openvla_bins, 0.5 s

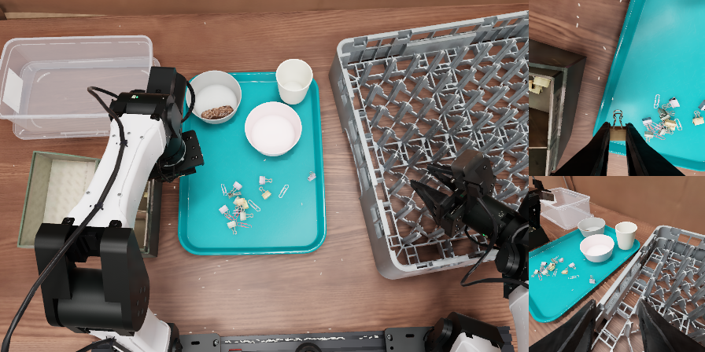R 266 3 733, -62 -52 59, 74 -64 21, 39. L -159 -10 837, 1 31 95, 95 -29 8, 16. Camera 906, -1 -30 -95

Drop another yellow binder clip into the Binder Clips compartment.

128 128 128 128 128 128 109 76 133 120 130 135 149 31
